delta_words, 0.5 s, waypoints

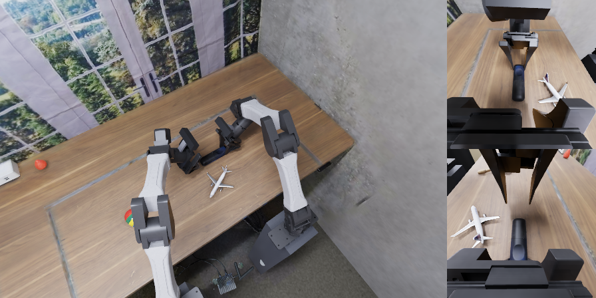R 3 974 571, -64 65 -41, -53 1 85, 38. L -125 934 487, 65 66 39, 53 -2 -85, 62. Camera 991, 0 86 51, 100 0 0

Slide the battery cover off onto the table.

R right 0 close 11 L right 44 down 14 away 32 tipaway 1 open 1
